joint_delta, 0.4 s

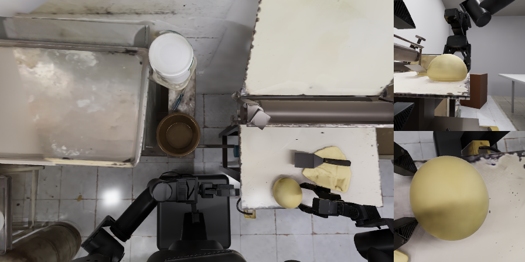R joints 74 -48 -45 -113 5 -11 62, 124 -447 11, 6 34 -94, 99 -17 0, 65. L joints 3 19 -40 -94 -98 -48 21, 155 -186 47, 0 -100 0, -1 0 -100, 103. Camera 302 7 931, 11 -2 -99, 0 -100 2

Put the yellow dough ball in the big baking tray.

R499503508475497519498499 L489512480501515517497500
